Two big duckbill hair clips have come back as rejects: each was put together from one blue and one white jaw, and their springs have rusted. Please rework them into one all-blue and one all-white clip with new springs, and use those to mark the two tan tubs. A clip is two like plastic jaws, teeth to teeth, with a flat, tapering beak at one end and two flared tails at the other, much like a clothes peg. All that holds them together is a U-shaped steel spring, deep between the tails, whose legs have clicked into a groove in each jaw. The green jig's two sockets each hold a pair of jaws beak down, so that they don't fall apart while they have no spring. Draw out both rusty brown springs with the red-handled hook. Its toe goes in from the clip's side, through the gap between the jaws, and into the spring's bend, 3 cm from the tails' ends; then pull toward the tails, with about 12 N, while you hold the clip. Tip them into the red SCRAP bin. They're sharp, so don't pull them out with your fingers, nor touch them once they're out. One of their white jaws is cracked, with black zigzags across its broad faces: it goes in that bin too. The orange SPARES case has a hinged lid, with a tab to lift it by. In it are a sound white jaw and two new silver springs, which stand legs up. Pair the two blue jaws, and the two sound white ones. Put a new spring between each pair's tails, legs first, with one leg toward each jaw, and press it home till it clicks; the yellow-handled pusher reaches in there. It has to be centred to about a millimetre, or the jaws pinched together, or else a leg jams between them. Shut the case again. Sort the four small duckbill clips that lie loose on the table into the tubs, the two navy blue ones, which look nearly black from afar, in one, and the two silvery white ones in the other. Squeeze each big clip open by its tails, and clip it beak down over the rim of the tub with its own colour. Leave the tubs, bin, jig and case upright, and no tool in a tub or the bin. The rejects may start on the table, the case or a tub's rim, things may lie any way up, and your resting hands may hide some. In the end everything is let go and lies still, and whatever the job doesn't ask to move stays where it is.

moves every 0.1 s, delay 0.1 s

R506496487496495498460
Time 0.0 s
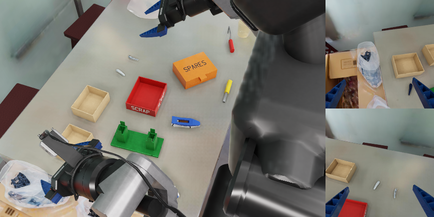C556 R486676448419557512512496599101e594666415 L438680328431558544553499585101e531676273

R512492475491489495460
R515489473491488494460e514477530
R515489475492489493472e515474532
R518495473493490490485
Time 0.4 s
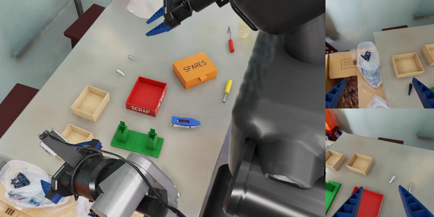C556 R490673438422562493498509600051e596661422 L438680328431558544553499585101e531676273

R517496471493491489495
R515496470494491489500e502473527
R515498470495492487500e502467530
R518502471497493484500
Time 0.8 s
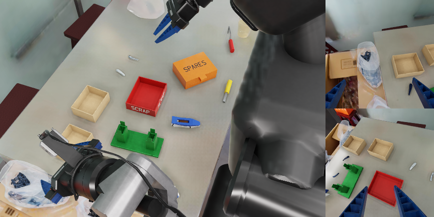C556 R497671425435572476488521597042e597652433 L438680328431558544553499585101e531676273

R517501470498494484500
R514501472499496485500e486468524
R513502473500497485500e486464524
R513513478502499486500
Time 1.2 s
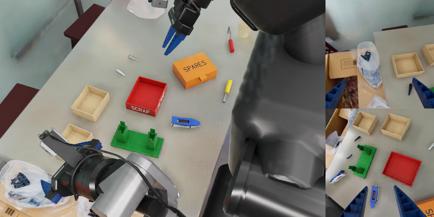C556 R505673412458585469489529595042e592640442 L438680328431558544553499585101e531676273

R511520479502499488500
R510526482501499489500e489488507
R508529485501500491500e491487507
R508532490503501492500
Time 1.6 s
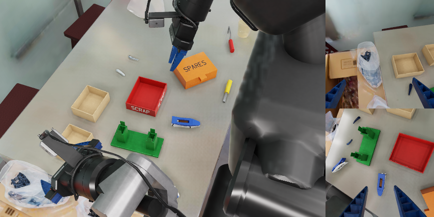C556 R508681405470591470493529595042e587635446 L438680328431558544553499585101e531676273

R507532489502501493500
R506532488501501494500e491502500
R505533490501501494500e491499501
R506533493502501494500
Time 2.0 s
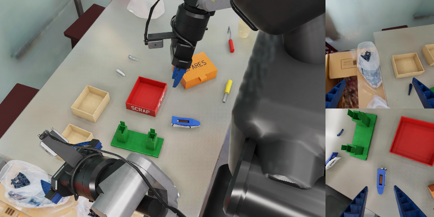C556 R511694401478594474498527596042e583636445 L438680328431558544553499585101e531676273

R505533491502502494500
R506533490501502494500e488507497
R506533490501501494500e487503498
R503520497502500497500
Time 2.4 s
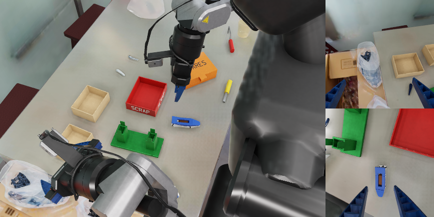C556 R513708398486596476503524597042e579639444 L438680328431558544553499585101e531676273

R502517495501500497500
R502519494501501497500e490501499
R504520493500501496500e489499500
R502511499
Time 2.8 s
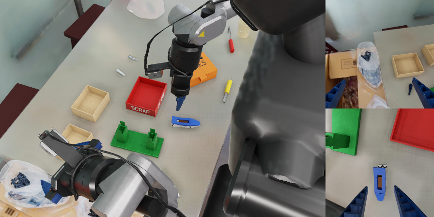C556 R514716395490597478505523597042e576640443 L438680328431558544553499585101e531676273

R500509499501501499500
R500510497501501499500
R502511496e492497501
R502509498500500498500e491494502
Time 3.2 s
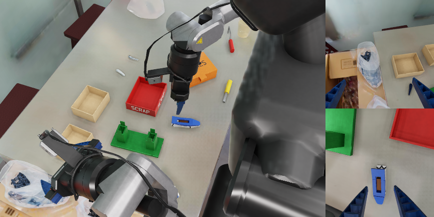C556 R515720394492597479506522597042e574641442 L438680328431558544553499585101e531676273

R501506500
R500506499
R501506498501500499500
R502506498e494498500
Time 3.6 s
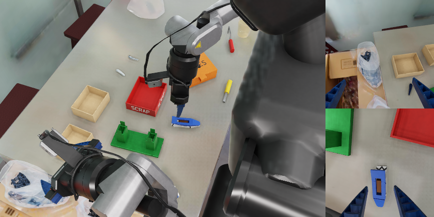C556 R515723394494598479507521598042e571640443 L438680328431558544553499585101e531676273

R501505498e493496501
R500503501
hold
hold
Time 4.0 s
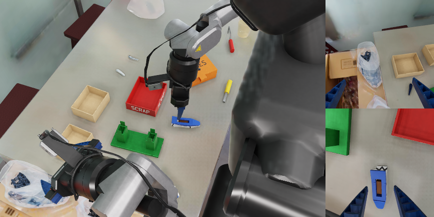C556 R515725393494598480506521598042e570640443 L438680328431558544553499585101e531676273

hold
R499508498
R498514496499501499500
R499516495
R500513496
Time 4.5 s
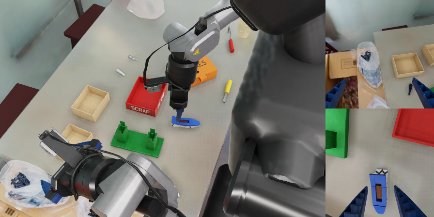C556 R514729393494598479508521597042e569641441 L438680328431558544553499585101e531676273

R501510497
R500508497
R500508498
R500507498
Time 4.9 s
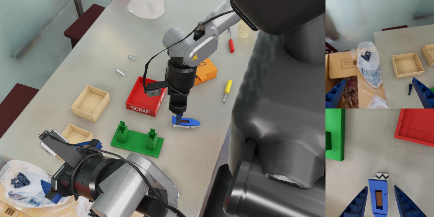C556 R514732392495598479508521597042e569644440 L438680328431558544553499585101e531676273

R500506498
R500506498
R500505498
R501503499500500500460
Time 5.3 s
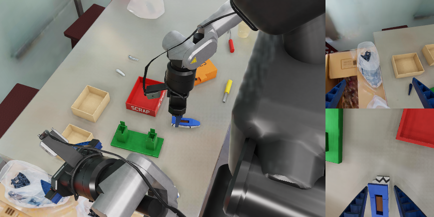C556 R514734391495598479508521597042e569645439 L438680328431558544553499585101e531676273

R500502499500500500460
R501501499500500500473
R501501500500500500473
R501501500500500500473
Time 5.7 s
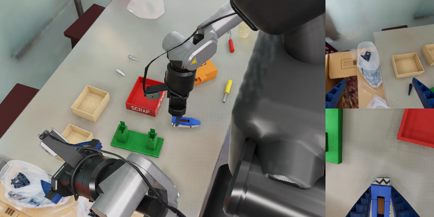C556 R514734391495598479508521597028e569645439 L438680328431558544553499585101e531676273

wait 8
R501493500
R501484500
R496472499499500502490 Le493496482
R491466498498499504490 Le490494476
R493474499498499504490
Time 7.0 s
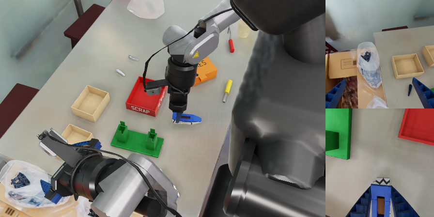C556 R514727391494597478507523597028e569642441 L438680328431558544552498585101e530675270

R490475498497500506490
R487470496496500508490 Le492494482
R484466495495500509490 Le490492477
R490477497497500506490
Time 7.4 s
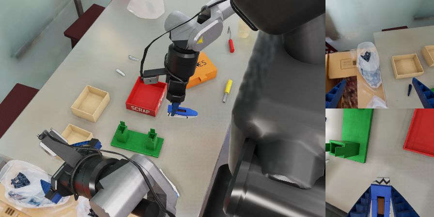C556 R509715389485595473505528596028e571636444 L438680328431558544552498585101e528673264

R489478497497500506490
R486472495495500508490 Le495495489
R483467496495500511490 Le494494487
R489478498497500507490
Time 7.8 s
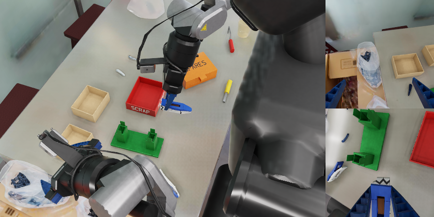C556 R503703388472590467501535594028e574632447 L438680328431558544553499585101e525671259

R487479496496500508490 L503500512500505500460
R480474493495500512490 L505500522500510500460
R484479495496500510490 L503499520500509501460e486494494
R482486495496500512490 L504499521500510501473e484493494
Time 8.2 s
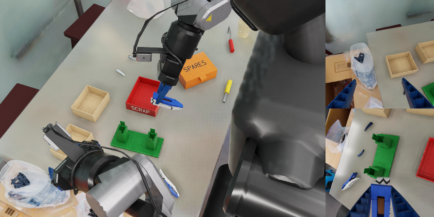C556 R496694386461584461496540591028e577630448 L439680334436558550561498579057e521670258

R475487493494501516490 L506500528499513500486
R473493491494502517490e514521492 L507499531499514500500
R472499490494502517490e513529487 L508498531500514501500
R471501490494503518490 L511499530500514500500
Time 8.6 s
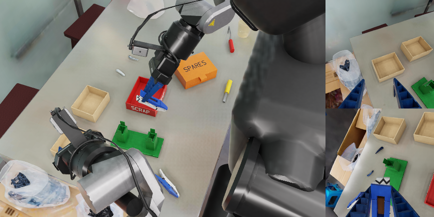C556 R486690383443570457487544589028e581634446 L442681345445558560573499568044e515667257

R471501491494504518490 L512500529500514500500
R472502490495504518490 L513499528500515500500e480490501
R471502491496505518490 L515499527500516498500e479489501
R470504490497506517490 L512504521500513498500
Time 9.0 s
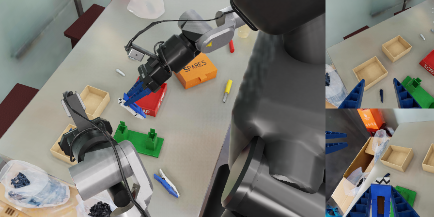C556 R473689379424548456479545587028e584647438 L448681357460559571586498550044e509665259

R470505490497506517490 L509509516500510498500
R472506490497506516490 L508517510500508498500
R477508492499505513490 L505519506500506499500
R481507493499505510490 L505519503499504498500
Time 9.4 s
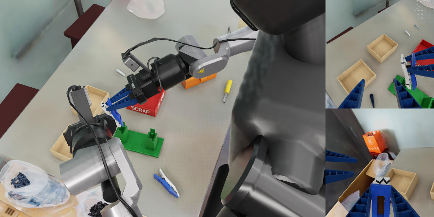C556 R459691375411524462474541588028e584662424 L452686363473559576593495536044e505663260

R490505496499503505490 L503511502
R492504497499502504490 L502508503500502499500
R490503498500502506490 L502509503
R490503496500502506490 L502509502500502499500
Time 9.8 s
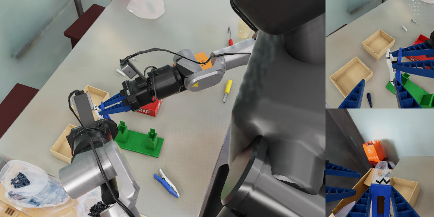C556 R455693374407516466474539588028e582667417 L453691364476560576594494534044e506664260

R492502497500502504490 L502508501
R493502497500502503490 L501506501
R494501498500502504490 L501505502500502500500
R494501499500501503490 L501506501
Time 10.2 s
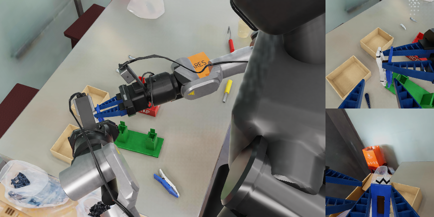C556 R452693373406511468474538589028e580669413 L454694364479560577595493532044e506664260

R494502499500501503490 L500505501
R494500498500501503490 L501505501
R497501498 L501504501
hold
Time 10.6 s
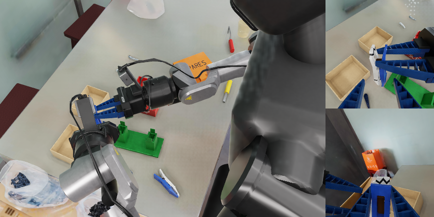C556 R450694373405508470474537589028e579670411 L454695364479560577595493531044e506664260

hold
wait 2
L497505507500508495500
L495510512500513492500
L492506509500508494500
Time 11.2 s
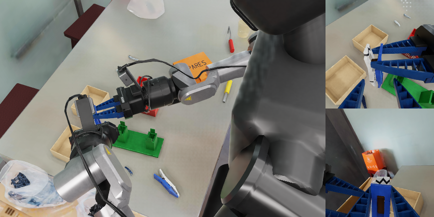C556 R450694373405508470474537589028e578670410 L453698367491561578597487521044e503663263

L497505509500504497500
L499505510500503499500
L500505509
L500503507500501499500
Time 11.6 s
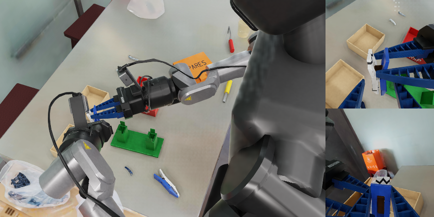C556 R450694373405508470474537589028e578670410 L453700370496562579597485517044e498661267

L500503506500501499500
L499502506500502499500
L500503506
L500502505500501499500
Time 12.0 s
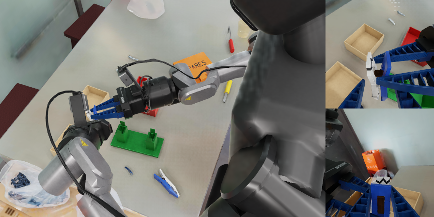C556 R450694373405508470474537589028e578670410 L452702372498562578597484516044e497661270

L500502504
L500500503501501499460
L501499502501501500460
L500498501500500500470
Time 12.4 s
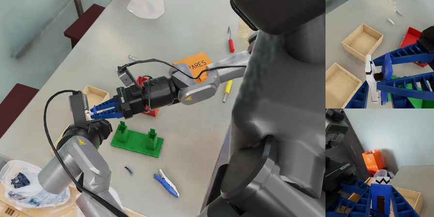C556 R450694373405508470474537589028e578670410 L452703373499562579597483514020e496661271

L499498501500500500481
L499498500500500500481
L499498500500500500481
L499498501
L499498501
L499498501
L499498500
L499498500
L500498501
L500498501
L499498500
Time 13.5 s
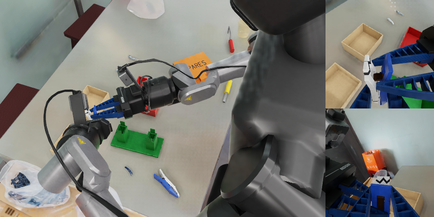C556 R450694373405508470474537589028e578670410 L452703373499562578597482515019e496661271

L499498500
L500498501
L500498501
L499498500
L499498500
L500498501
L500498501
L499498500
L499498500
L500498501
L500498501
L499498501
L499498501
L500498501
L499498501
L499498501
hold
R500500500500500500516
R500500500500500500516
R500500500500500500513
hold
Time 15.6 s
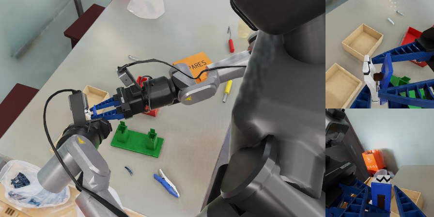C556 R450694373405508470474537589042e579670411 L452703373499562578597483515019e496661271

hold
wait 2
R507499502
R513499504
R514500506
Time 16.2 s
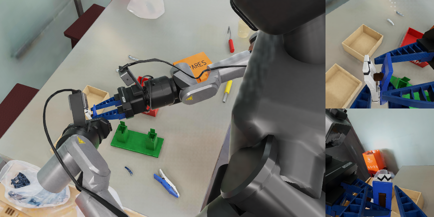C556 R452694373405508469474537589042e580670411 L452702374499562579597482515019e496661271

R508499504
R506499504
R506499504
R507499504
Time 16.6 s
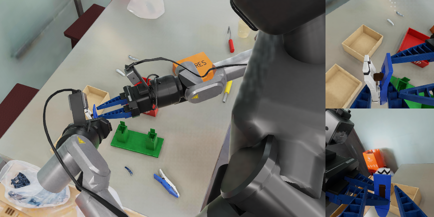C556 R456694374405508469474537589043e584669412 L452702374499562579597483515019e496661271

R506498504
R505498504
R505498504
R505499504
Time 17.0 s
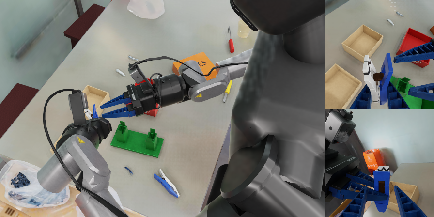C556 R458694375405508469474537589043e586669413 L452702374499562579597483515019e496661271

R503499503
R501499502
R500499502
R500499502
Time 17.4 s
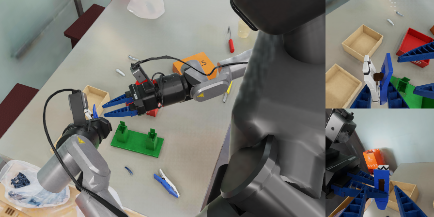C556 R459693375405508469474537589043e587668414 L452702374499562579597483515019e496661271

hold
R500499501
R499499502
R499499502
R499499502
R499499502
R499499502
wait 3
Re498498504
Re495495511
R501500498e490490519
R501501498e485486525
R501501497e481482528
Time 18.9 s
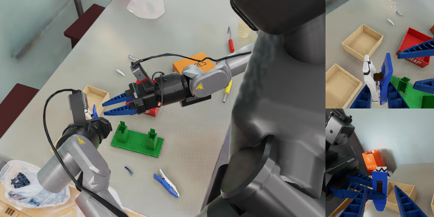C556 R459693376405507470475537589043e585666418 L452702374499562579597483515019e496661271

R500501497e478481526
R500500496e477481523
R500500497e476481520
R501500497e474480518
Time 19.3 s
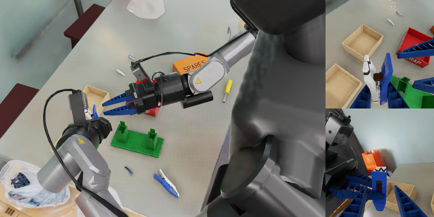C556 R459693376405507471475538589043e576658428 L452702374499562579597483515019e496661271

R501500497e473479515
R501499496e472479512
R500499496e470479509
R500499496
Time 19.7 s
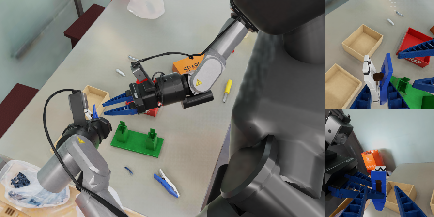C556 R459693376405508471476538589043e566650434 L452702374499562579597483515019e496661271

R500500496
R501501499
hold
hold
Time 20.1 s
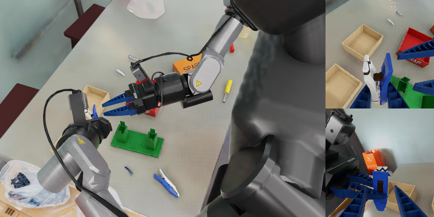C556 R459693376405508470475537589043e563648436 L452702374499562579597483515019e496661271

hold
R511504509500504498500
R522507519500508496500
R528509522499509494500
R527509522498509494500
R526508522498509495500
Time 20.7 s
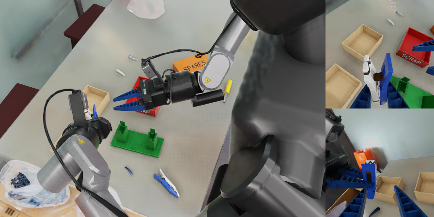C556 R467696383403513480486538591043e569647438 L452702374499562579597483515019e496661271

R527509523499510495500
R527509523499510494500
R528509522498510494500
R527509522498510494500
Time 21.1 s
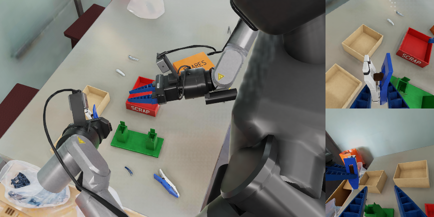C556 R479699395402521496505540591043e578645440 L452702374499562579597483515019e496661271

R527510522499510494500
R527508522499510494500
R528509522498510493500
R527509523498510494500
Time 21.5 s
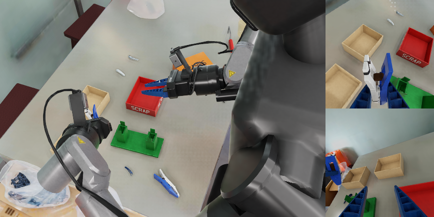C556 R490703404405530510522541589043e585643442 L452702373499562579597483515019e496661271

R527508523499510494500
R527509522499511493500
R527508522499511494500
R527508522499511494500
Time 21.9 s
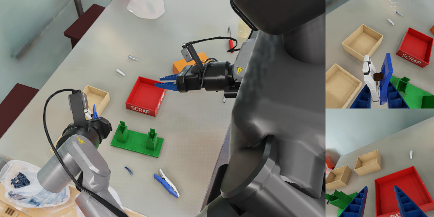C556 R500706414411538524539539583043e590640443 L452702373499562579597483515019e496661271

R527509523498511493500
R526508522498510494500
R526507522499511494500
R527508522499511494500
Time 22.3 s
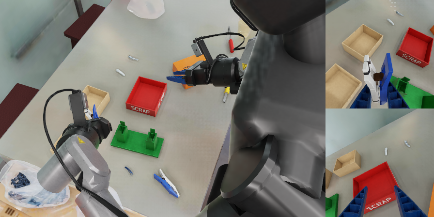C556 R511710424420546537556536575043e594637443 L452702373499562579597483515019e496661271

R526508522499510494500
R527508523499511493500
R527507522499511494500
R526507522498511494500
